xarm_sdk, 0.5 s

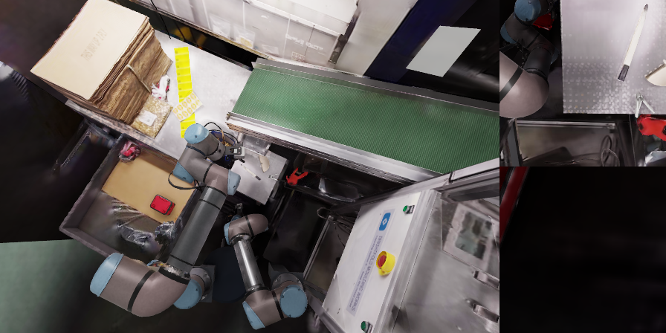R 403 26 53, 26 -16 -95, 31 95 -8, 88. L 518 36 1049, -20 -45 -87, 92 -40 -1, 88. Camera 274 -37 2114, 24 2 -97, 6 -100 -1
right.set_servo_cartesian([403.4, 25.7, 52.7, -175.4, 17.0, 163.4])
right.set_gripper_position(850)
left.set_servo_cartesian([518.1, 35.6, 1048.8, -179.6, 29.8, 66.7])
left.set_gripper_position(850)

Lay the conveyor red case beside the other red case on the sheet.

right.set_servo_cartesian([363.9, -64.1, 40.1, -174.6, 16.9, 146.9])
left.set_servo_cartesian([518.2, 35.6, 1049.0, -179.7, 29.9, 66.6])
